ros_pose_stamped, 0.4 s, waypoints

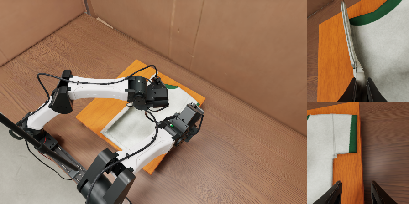R 400 -256 151, 63 14 -77, 0 -98 -18, 36. L 411 -39 159, 56 40 -73, -5 -86 -51, 12. Camera 21 -387 917, 42 33 -85, 61 -79 0
right_pose: {position: {x: 0.4001, y: -0.2559, z: 0.1514}, orientation: {x: -0.940, y: 0.031, z: -0.331, w: 0.083}}
right_gripper: {position: 0.0360}
left_pose: {position: {x: 0.4105, y: -0.0395, z: 0.1589}, orientation: {x: -0.924, y: 0.102, z: -0.277, w: 0.245}}
left_gripper: {position: 0.0116}

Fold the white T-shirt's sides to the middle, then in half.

right_pose: {position: {x: 0.4000, y: -0.2557, z: 0.1513}, orientation: {x: -0.939, y: 0.030, z: -0.331, w: 0.084}}
right_gripper: {position: 0.0362}
left_pose: {position: {x: 0.4193, y: -0.0441, z: 0.1623}, orientation: {x: -0.911, y: 0.083, z: -0.317, w: 0.249}}
left_gripper: {position: 0.0000}
